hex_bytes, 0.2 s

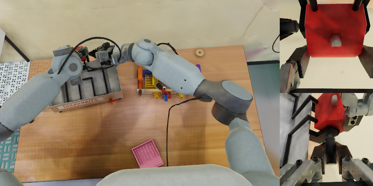R -220 834 541, -80 51 32, -17 -70 69, 16. L -287 816 547, -17 71 68, -97 0 -24, 64. Camera 965, 0 92 38, 100 0 0

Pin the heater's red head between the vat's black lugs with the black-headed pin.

81A804821800800800FFF800800800800800800C51
